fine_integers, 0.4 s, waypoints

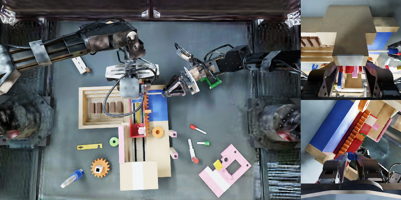R 104 -57 88, -41 88 -23, -54 -3 84, 13. L 94 50 119, -55 -1 -84, 5 -100 -2, 44. Camera 0 1 699, 12 0 -99, 1 -100 0
10426,-5686,8816,-11167,21521,19110,1316,9394,5039,11890,-30074,-820,8930,4406

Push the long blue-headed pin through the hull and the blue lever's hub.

10470,-5611,8651,-11139,21487,19086,0,9393,5039,11883,-30047,-829,8940,3382
